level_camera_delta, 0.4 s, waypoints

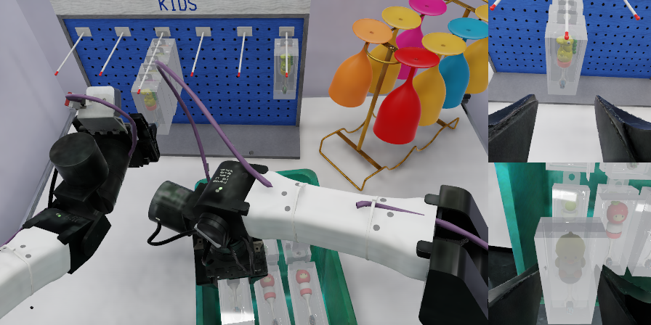R -45 612 275, -3 96 27, 99 0 13, 48. L -218 486 506, 7 -1 100, 99 -8 -7, 60. Camera 751, -3 76 65, 100 4 0

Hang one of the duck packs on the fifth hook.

R514447542541482517487 L499525477449505494499
